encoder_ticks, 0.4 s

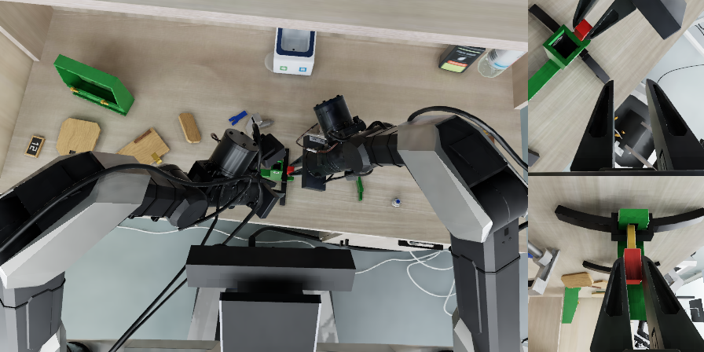R joints 30 129 -75 5 17 121, 349 -62 63, 2 51 -86, -100 4 0, 12. L joints -46 119 -60 -15 -10 -2, 293 -22 131, 16 -63 -76, -71 -61 35, 22. Camera 152 -2 830, 23 0 -97, 2 -100 0
2386,3516,1200,2102,2244,3427,12,1526,3405,1370,1876,1937,2026,22

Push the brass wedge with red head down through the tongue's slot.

2387,3521,1200,2091,2245,3428,0,1526,3405,1370,1876,1937,2026,23
